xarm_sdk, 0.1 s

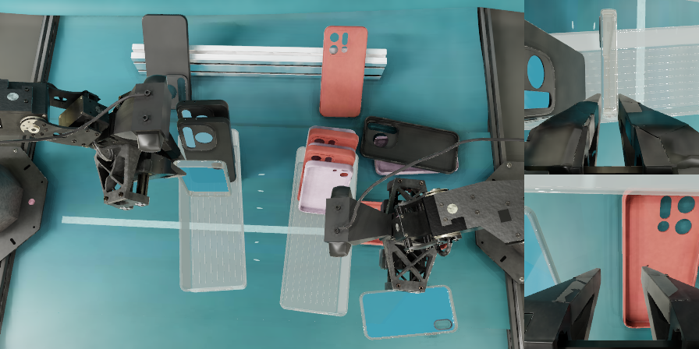R -49 -211 77, 0 3 -100, 100 -6 0, 28. L 32 107 168, -5 -59 -81, -100 -2 8, 10. Camera -158 -31 790, 28 3 -96, 4 -100 -2
right.set_servo_cartesian([-49.3, -210.5, 77.1, -179.8, -1.6, 86.6])
right.set_gripper_position(348)
left.set_servo_cartesian([31.8, 107.3, 167.7, 174.4, -35.7, -85.5])
left.set_gripper_position(119)

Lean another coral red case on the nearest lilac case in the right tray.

right.set_servo_cartesian([-48.7, -212.4, 76.1, -179.9, -1.3, 86.6])
right.set_gripper_position(359)
left.set_servo_cartesian([42.5, 107.3, 158.1, 173.9, -34.7, -84.2])
left.set_gripper_position(0)
